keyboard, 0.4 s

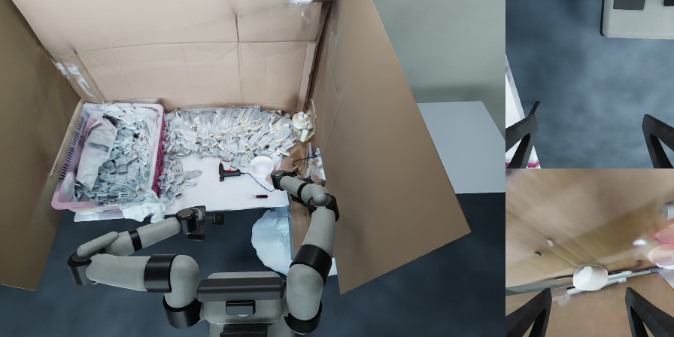R 229 1172 524, 46 85 -26, 48 0 88, 62. L -240 1101 367, -2 100 -4, 6 -4 -100, 89. Camera 1228, -2 86 51, 100 2 0

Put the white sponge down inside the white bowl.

R> d11 f3 s4 e2 l1
